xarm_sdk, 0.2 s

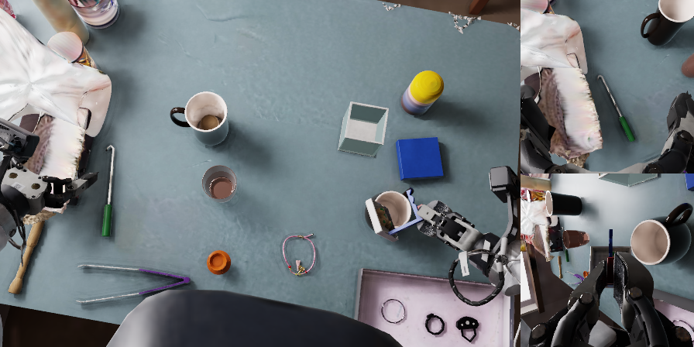R 374 -253 181, 50 66 -57, -3 -64 -77, 6. L 354 353 221, 78 -21 -59, -26 -97 1, 120. Camera 189 -6 1039, 23 4 -97, 17 -99 0
right.set_servo_cartesian([373.8, -252.8, 181.0, -126.5, -17.4, -24.7])
right.set_gripper_position(44)
left.set_servo_cartesian([353.8, 353.2, 221.0, 179.3, -54.0, -14.3])
left.set_gripper_position(850)

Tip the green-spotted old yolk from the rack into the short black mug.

right.set_servo_cartesian([372.4, -259.8, 176.0, -125.9, -15.4, -24.8])
right.set_gripper_position(0)
